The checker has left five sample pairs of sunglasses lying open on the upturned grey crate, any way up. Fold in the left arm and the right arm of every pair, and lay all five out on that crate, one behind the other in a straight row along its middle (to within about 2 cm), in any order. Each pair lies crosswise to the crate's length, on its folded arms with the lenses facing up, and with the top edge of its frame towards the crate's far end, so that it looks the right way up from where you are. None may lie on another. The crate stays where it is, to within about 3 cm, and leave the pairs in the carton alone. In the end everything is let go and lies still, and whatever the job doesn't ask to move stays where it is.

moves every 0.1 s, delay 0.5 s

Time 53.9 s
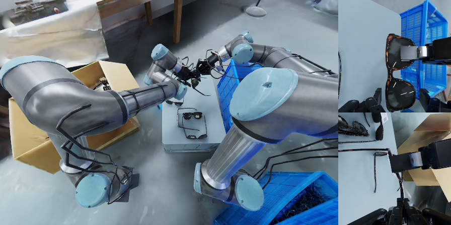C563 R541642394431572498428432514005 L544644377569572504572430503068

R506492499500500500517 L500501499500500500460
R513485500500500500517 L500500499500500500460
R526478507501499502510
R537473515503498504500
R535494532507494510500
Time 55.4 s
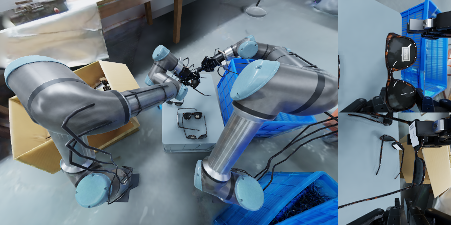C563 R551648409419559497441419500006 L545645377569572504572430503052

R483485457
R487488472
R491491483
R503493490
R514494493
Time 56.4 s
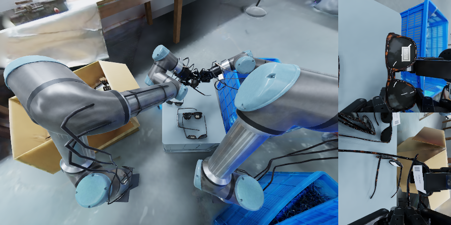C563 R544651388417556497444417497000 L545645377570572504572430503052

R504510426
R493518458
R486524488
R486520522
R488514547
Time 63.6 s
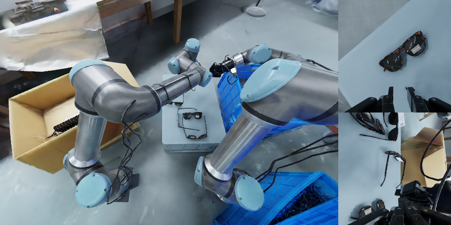C563 R561646395417556497444417497000 L527668401495599512584511446028

L487493445500415493500
L487493445500415493500
L487492445499414493500
L488499449499420493500
L489506452499425494500
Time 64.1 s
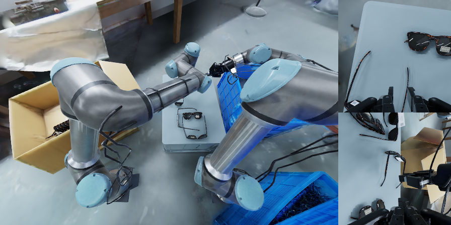C563 R561646395417556497444417497000 L524667386494600506596504527028

L492513464499444495500
L494518476500462497500
L497515486500478498500
L498510493500489499500
L499505497500495499500
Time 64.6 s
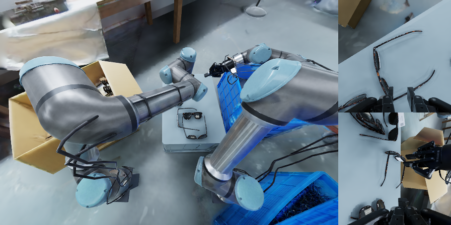C563 R561646395417556497444417497000 L520666370497600502544500590028

L500501498
hold
hold
hold
hold
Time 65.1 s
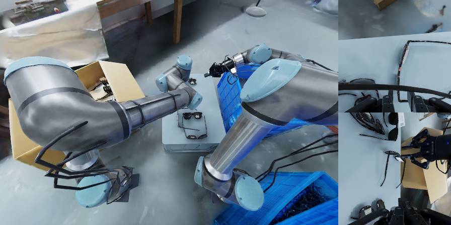C563 R561646395417556497444417497000 L518670363500600501505499600028

hold
hold
hold
hold
hold
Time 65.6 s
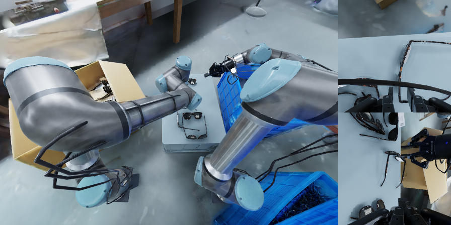C563 R561646395417556497444417497000 L518671363500600501504499600028

R499499498494504500540 L500509500
R498498496489508500540 L501517500
R496495492474519501540 L501530501
R494493487462529502540 L500541500
R492490484451538502540 L500541500
R492488482444544503540 L500538500
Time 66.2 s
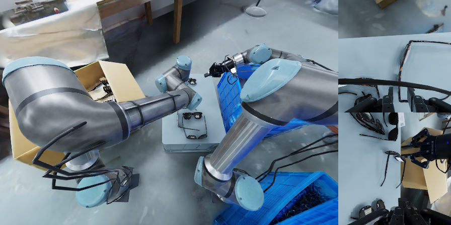C563 R561646395417556497444417497000 L518670363500600501504499600028

R491488480439545504528 L500528500500500501491
R491487480436546506528 L500519500500500501491
R490487479434545508521 L499512500500500501472
R490487479433545509508 L499508500500500500472
R490487479431543509500 L499505500500500500478
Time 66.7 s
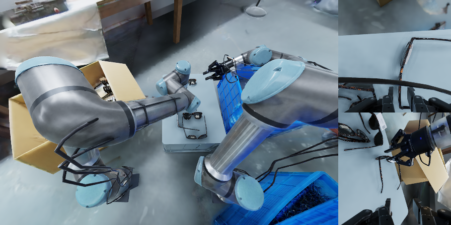C563 R560645393416555499448421533041 L519678363500600501504499600028

R490487478430541510500 L499503500500500500481
R490487478429539510500 L499493500500500500490
R490487478428537510500 L499483500500500500494
R490487478427536510500 L502461502498495499494
R490487478427534509500 L505438505498489498494
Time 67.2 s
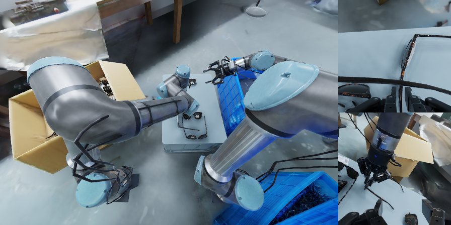C563 R557642387414551504482463591069 L519684363500600501504499600014

R490487478426533507500 L515428516494470495494
R490487478425531506500 L522426524491453492494
R491488479429528505500 L529431531488438490494
R491489480433525504500 L533435536486429488494
R493491484446520503500 L535440538485424487494
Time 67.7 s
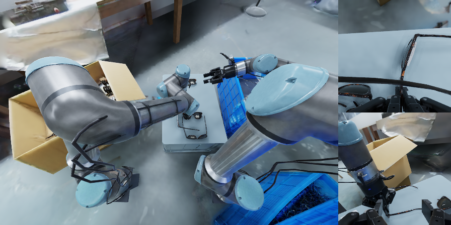C563 R554638380411545503522536591069 L519681363500600500503500600006

R495492488458515502500 L536443540484422487494
R497494492473510501500 L536444541484421486494
R498495496484506500500 L536445542484420486494
R499497498492503500500 L534448540484425487494
R499498499497501500500 L533450538485429488494
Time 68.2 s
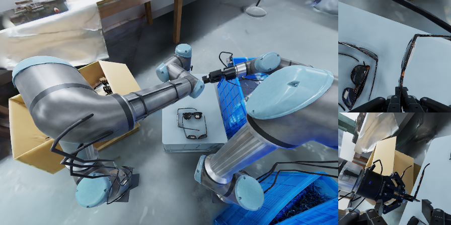C563 R551635374409541499538587532069 L525661370510599494456510589006

R499498499 L526459530488444490494
R499498499 L520468523491456492494
L513478515494472495494
L508485509497483496494
L504490505498491498494
